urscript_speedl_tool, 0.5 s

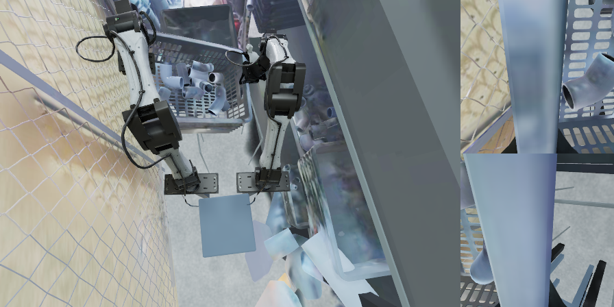R 73 846 526, -53 85 -3, 83 53 18, 11. L -295 663 431, -37 93 7, 92 35 16, 11. Camera 1027, 2 97 24, 100 -2 0

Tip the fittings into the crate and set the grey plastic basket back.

speedl(in_tool([0.148, -0.064, -0.014, 0.12, 0.54, 0.00]), a=5) # right
rq_move(255) # right
speedl(in_tool([0.173, -0.057, -0.063, 0.12, 0.57, 0.12]), a=5) # left
rq_move(255) # left
